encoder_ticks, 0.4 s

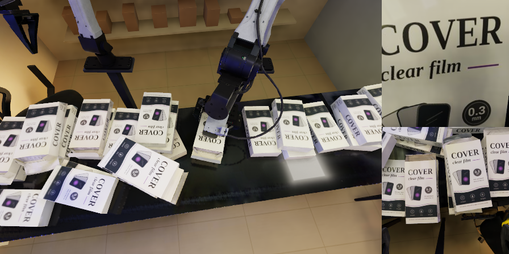R joints -13 76 98 -84 -7 -12, 272 -350 315, 47 2 -88, 2 -100 -2, 98. L joints -28 105 73 -46 4 -13, 327 127 62, 14 -15 -98, -27 -96 11, 98. Camera 604 51 583, -45 0 -89, 0 100 1
1902,2918,3163,1089,1967,1915,98,1733,3247,2876,1520,2094,1905,98

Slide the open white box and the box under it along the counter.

1902,2918,3163,1089,1967,1915,98,1649,3313,2924,1496,1899,1840,98
